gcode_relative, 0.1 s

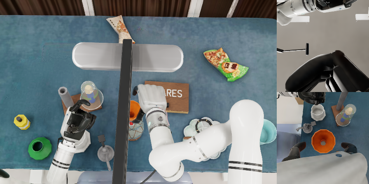R 387 -7 250, -1 50 -87, 100 2 0, 88, tips -2 79 137, -11 156 146, -18 70 92, -34 75 80, -51 77 69. L 350 136 306, 1 -50 87, 100 2 0, 41, tips -1 94 123, 16 130 147, 20 69 88, 37 74 78, 53 77 69. Camera 7 -18 1209, 42 0 -91, 0 -100 0

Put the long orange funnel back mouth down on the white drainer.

T1 G91 G1 X-0.5 Y1.4 Z-2.5 A0.0 B0.0 C0.0 S85.8
T2 G91 G1 X0.0 Y0.0 Z0.0 A0.0 B0.0 C0.0 S45.1
